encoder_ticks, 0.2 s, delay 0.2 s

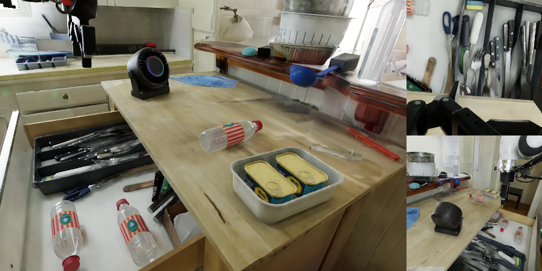R joints 0 -17 -1 -131 11 108 4, 432 41 183, -9 18 -98, 15 97 17, 87. Camera 192 -631 312, 65 59 -47, 69 -72 4
2052,1857,2041,557,2172,3279,2098,87

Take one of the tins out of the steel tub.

2026,1863,2028,556,2151,3296,2133,65
